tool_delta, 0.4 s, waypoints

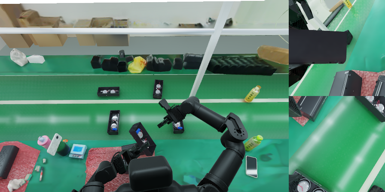R 139 1001 576, -23 93 27, 78 1 63, 108. L -10 1012 417, 54 49 69, -76 63 15, 63. Camera 1244, -1 77 64, 100 1 0

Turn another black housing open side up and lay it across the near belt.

R518461468509499485499 L474484530507488500460
